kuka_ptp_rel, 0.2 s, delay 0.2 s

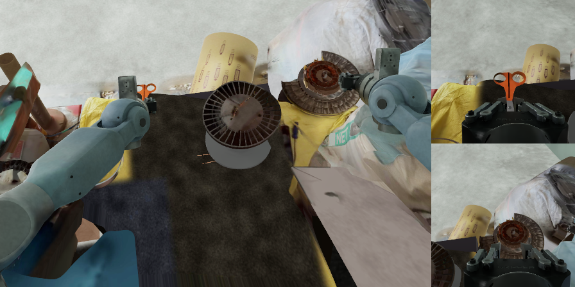R joints -98 -34 66 90 138 -30 34, 672 -421 287, 71 -12 -70, -17 -98 0, 35. L joints 126 69 -81 -70 -144 21 -32, 770 109 159, 67 -7 -74, -11 -99 -1, 13. Camera 110 14 1106, 46 -8 -88, -16 -99 0

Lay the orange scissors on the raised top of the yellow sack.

R: GRIP(36.0)
L: PTP_REL {A1 1.86, A2 0.26, A3 0.23, A4 2.72, A5 -1.77, A6 -1.71, A7 -2.44}
L: GRIP(0.0)
